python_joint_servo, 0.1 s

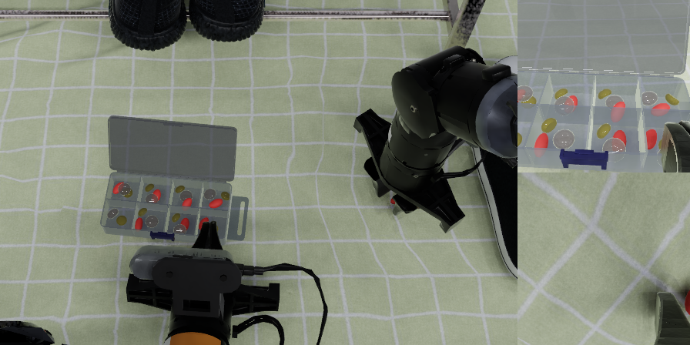R joints 23 110 -63 -2 47 81, 309 -171 14, -1 -1 -100, -82 -57 1, 21. L joints -80 123 -40 -80 -68 14, 256 31 31, 93 -5 -37, -6 -100 -1, 0. Camera 12 -1 714, 42 -3 -91, -1 -100 2
right.servo_j([0.410, 1.926, -1.102, -0.039, 0.819, 1.422])
right.gripper.move(0.021)
left.servo_j([-1.400, 2.139, -0.702, -1.399, -1.178, 0.237])
left.gripper.move(0.000)

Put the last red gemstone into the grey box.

right.servo_j([0.408, 1.936, -1.102, -0.039, 0.824, 1.426])
right.gripper.move(0.022)
left.servo_j([-1.396, 2.131, -0.700, -1.404, -1.154, 0.249])
